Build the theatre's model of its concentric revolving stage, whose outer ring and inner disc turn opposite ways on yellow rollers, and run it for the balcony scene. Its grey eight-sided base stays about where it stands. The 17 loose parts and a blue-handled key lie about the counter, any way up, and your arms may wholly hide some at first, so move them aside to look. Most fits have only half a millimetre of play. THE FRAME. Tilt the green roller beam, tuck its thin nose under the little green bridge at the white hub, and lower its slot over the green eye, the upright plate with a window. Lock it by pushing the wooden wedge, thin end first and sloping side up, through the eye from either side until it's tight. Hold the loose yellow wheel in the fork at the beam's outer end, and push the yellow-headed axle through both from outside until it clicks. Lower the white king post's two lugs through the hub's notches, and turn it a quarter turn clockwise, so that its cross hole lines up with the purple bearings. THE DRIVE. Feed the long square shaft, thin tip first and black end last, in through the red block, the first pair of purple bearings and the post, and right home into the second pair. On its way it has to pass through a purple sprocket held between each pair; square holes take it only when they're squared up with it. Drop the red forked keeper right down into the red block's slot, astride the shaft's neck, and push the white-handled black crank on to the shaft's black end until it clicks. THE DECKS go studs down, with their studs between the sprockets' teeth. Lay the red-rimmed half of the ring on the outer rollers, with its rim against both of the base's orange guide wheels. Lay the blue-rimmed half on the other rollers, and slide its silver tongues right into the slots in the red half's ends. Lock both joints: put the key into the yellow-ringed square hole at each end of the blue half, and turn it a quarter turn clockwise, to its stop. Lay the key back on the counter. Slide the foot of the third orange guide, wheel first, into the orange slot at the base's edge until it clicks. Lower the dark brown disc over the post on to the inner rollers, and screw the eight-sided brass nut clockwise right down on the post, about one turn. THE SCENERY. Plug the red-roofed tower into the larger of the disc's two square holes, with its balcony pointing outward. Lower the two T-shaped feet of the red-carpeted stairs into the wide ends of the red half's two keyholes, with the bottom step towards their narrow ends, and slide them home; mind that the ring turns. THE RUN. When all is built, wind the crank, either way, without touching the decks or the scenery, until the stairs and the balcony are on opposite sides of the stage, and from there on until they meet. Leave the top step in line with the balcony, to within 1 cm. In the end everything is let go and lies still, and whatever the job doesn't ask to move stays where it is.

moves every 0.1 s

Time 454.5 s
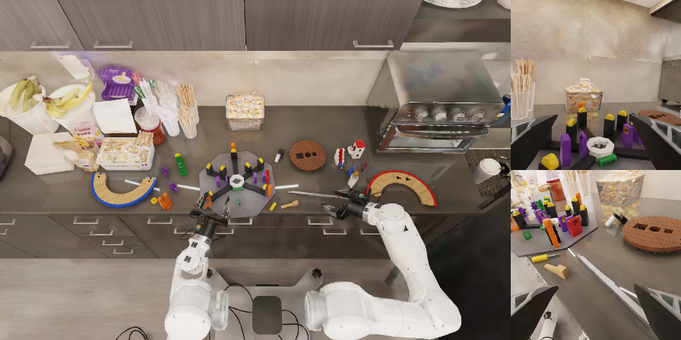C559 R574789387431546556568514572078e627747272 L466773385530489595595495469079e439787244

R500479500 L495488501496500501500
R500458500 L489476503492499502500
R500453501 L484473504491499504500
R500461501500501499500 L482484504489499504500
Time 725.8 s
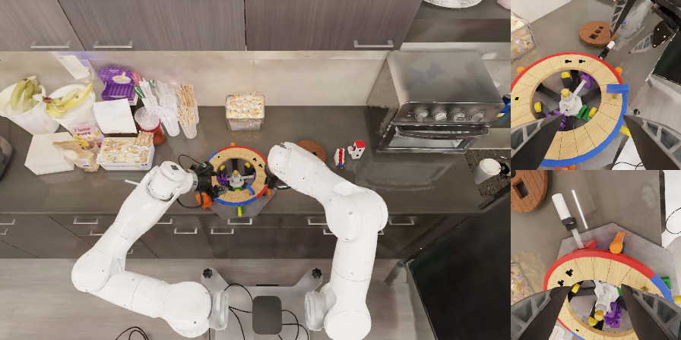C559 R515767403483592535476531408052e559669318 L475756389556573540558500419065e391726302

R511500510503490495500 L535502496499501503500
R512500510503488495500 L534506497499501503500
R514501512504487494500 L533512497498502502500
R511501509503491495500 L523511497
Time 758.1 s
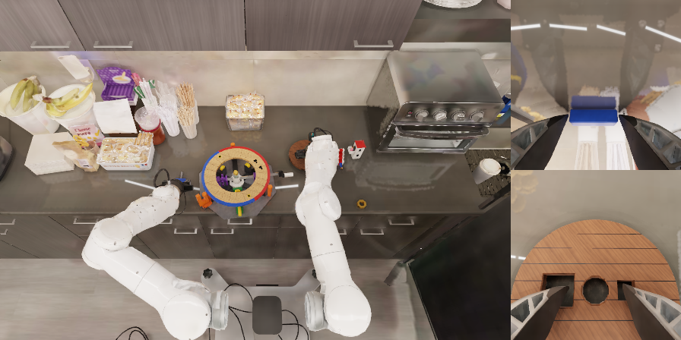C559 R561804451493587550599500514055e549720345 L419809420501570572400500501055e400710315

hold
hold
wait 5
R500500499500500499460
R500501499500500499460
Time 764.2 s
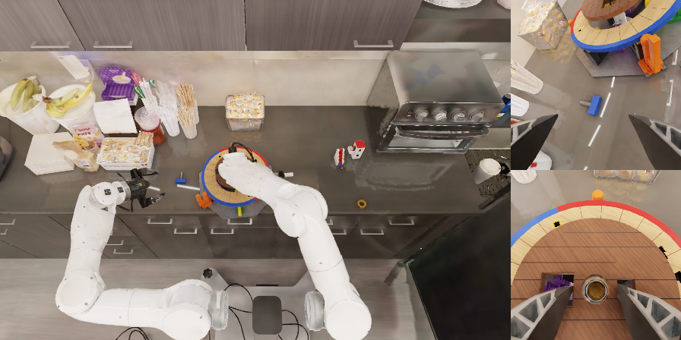C559 R480781416493586550599500514044e530689329 L409774398552566555534543416077e387723284

L497491498492493489500
L495492497491492489500e500501503
L496491497490491488500
L497494499494495492500
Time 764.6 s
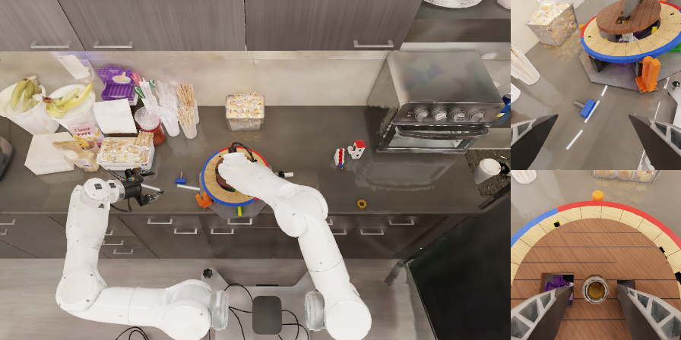C559 R480781416493586550599500514044e530689329 L408771397557564552548525416077e387722285

L498496499495496494500
L498495498493495492500
L497495498494495492500
L497495498493495493500
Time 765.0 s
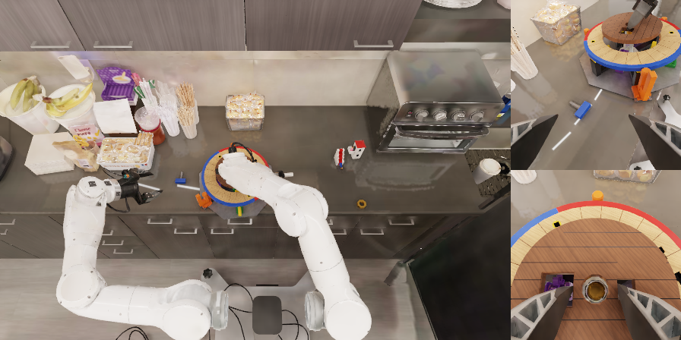C559 R480781416493586550599500514044e531689329 L407769396560562550556512418077e387721287

L497495497492494492500
L497495498493495493500
L498498499496498496500
hold
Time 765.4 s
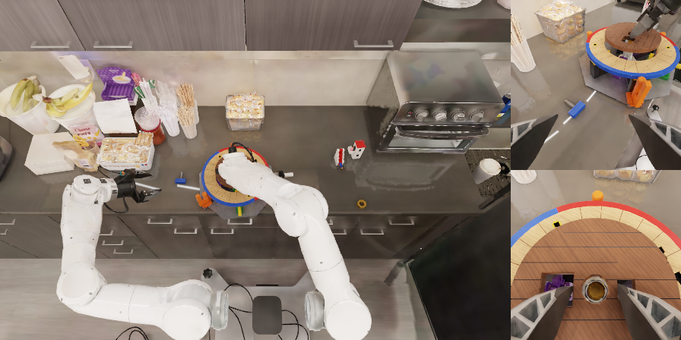C559 R480781416493586550599500514044e531689329 L407767395563561548561501420077e388720288

hold
hold
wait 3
R500502499
R501505499
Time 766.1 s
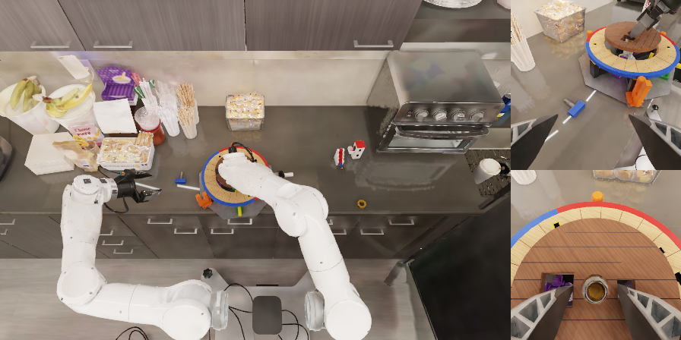C559 R480781416493586550599500513044e531689329 L407767395563561548561500420077e388719288

R501506498
R501506499
R501506500
R501507500
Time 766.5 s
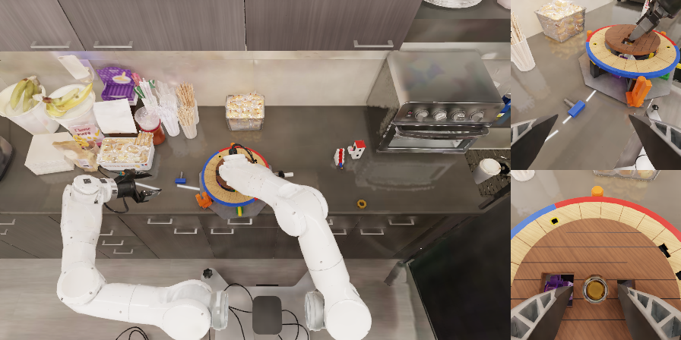C559 R480783416493586550599500513044e531690329 L407767395563561548561500420077e388719288

R500507500
R500507499
R500506500
R501506500
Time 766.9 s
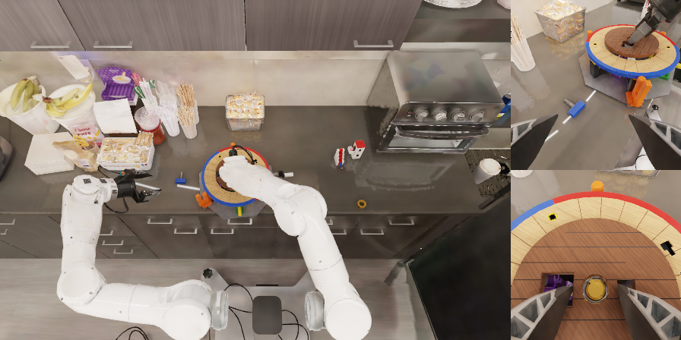C559 R480785416493586550599500513044e530691330 L407767395563561548561500420077e388719288

R501506499
R500505500
R500506499
R500505499
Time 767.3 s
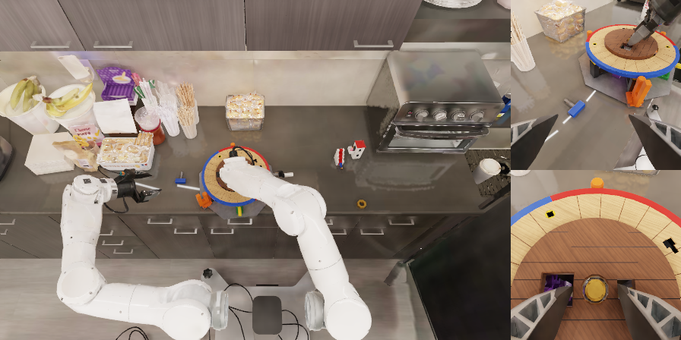C559 R480787416493586550599500513044e530691330 L407767395563561548561500420077e388719288

R500506499
R500507498
R500500500
hold
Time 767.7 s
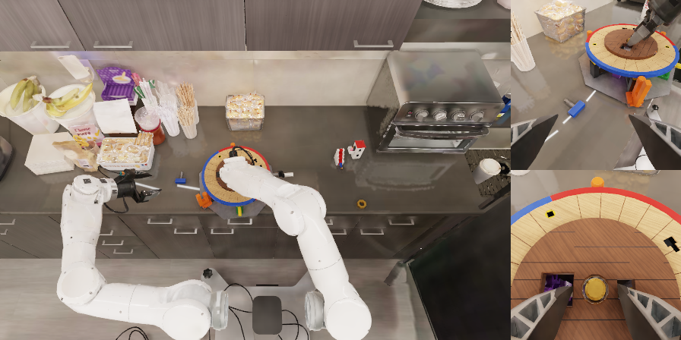C559 R480787416493586550599500513044e530692331 L407767395563561548561500420077e388719288

hold
hold
R501502498
R502503496
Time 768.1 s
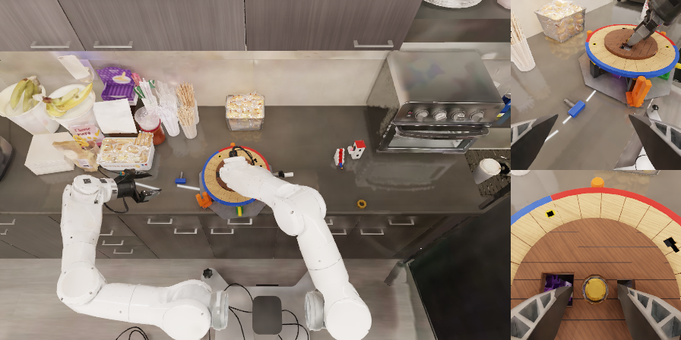C559 R480787416493586550599500514044e530692330 L407767395563561548561500420077e388719288

R501503497500498500490
R500500499
R500499500
hold
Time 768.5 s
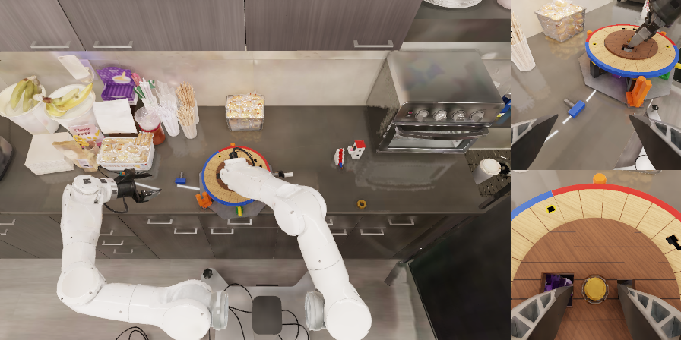C559 R480788416492586550599500515044e530691330 L407767395563561548561500420077e388719288

R499499501500501500490
R500500502500503500490
R500500501500503500490
R501500500500503500490
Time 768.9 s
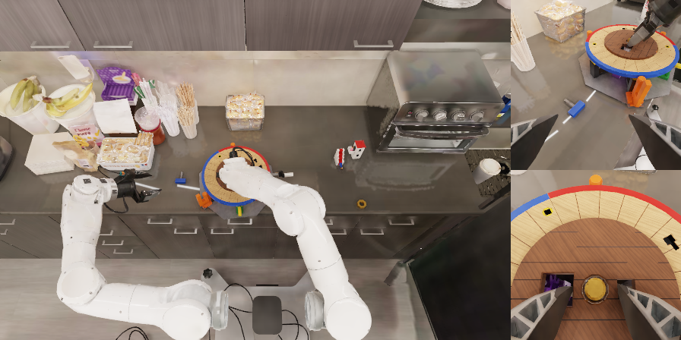C559 R481788416494586550599500511044e530692331 L407767395563561548561500420077e388719288

hold
R501500499
R500500498
R500499498500499500490
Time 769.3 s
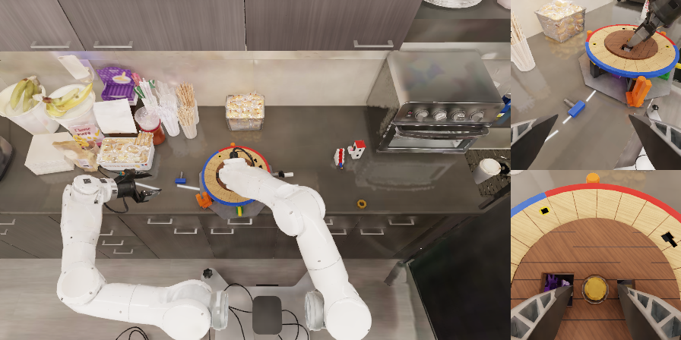C559 R481788416495586550599500511044e530692330 L407767395563561548561500420077e388719288

R499498499500498500490
R499499500
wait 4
R500501500
R500503500
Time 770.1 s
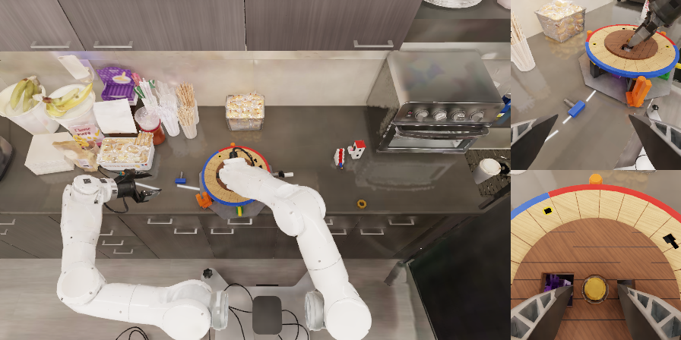C559 R481788416494586550599500512044e530692330 L407767395563561548561500420077e388719288

R500504500
R500504500
R500504500
R500504500
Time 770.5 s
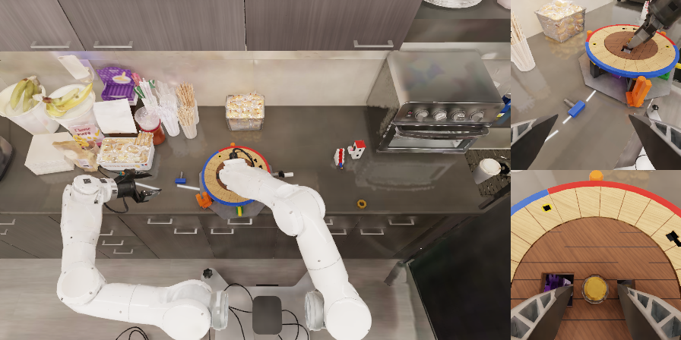C559 R480789416494586550599500512044e530692331 L407767395563561548561500420077e388719288

R501503500
R501502500
R501502500
R501502500
R501502500
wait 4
R500502499500499500514
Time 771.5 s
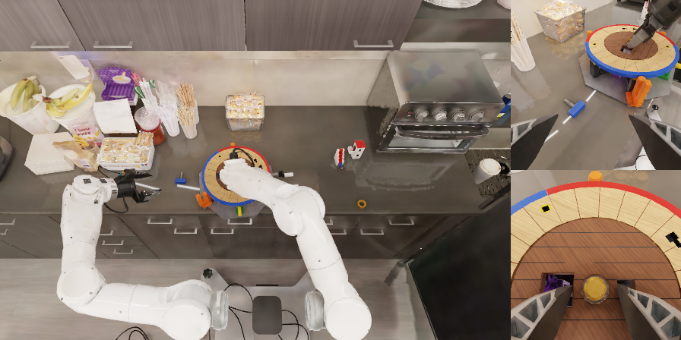C559 R481789416494586551599500512045e530692331 L407767395563561548561500420077e388719288

R500502499500499500508
R501501499499500500506
hold
hold
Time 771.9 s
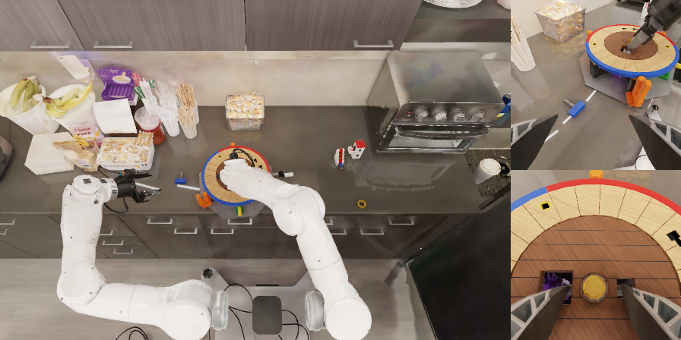C559 R481790416494586550599500513052e530692330 L407767395563561548561500420077e388719288

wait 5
R500485495
R501471490
R505467491500502502500
R510473491500504503500
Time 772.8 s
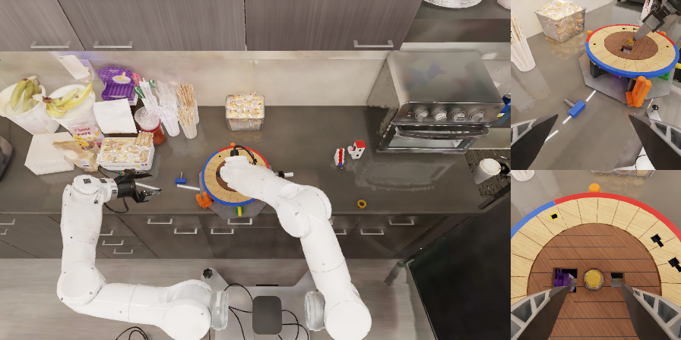C559 R482780412493586550599502511052e533685327 L407767395563561548561500420077e388719288

R520485493499508506500
R527494493498512508500
R533499493497514510500
R534499493497515510500
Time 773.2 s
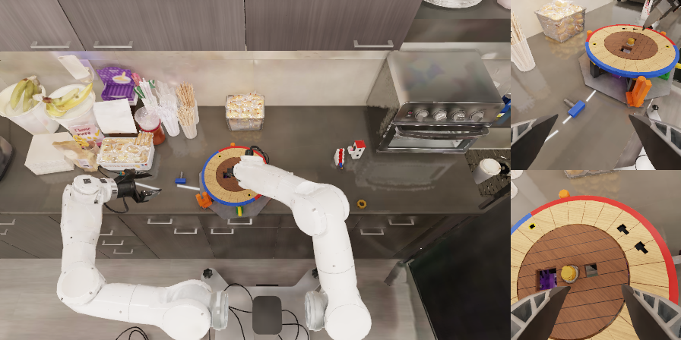C559 R493777410490587549599515493052e543678325 L407767395563561548561500420077e388719288

R535500493497515510500
R534500493497514510500
R534500493497514510500
R534499494497515510500
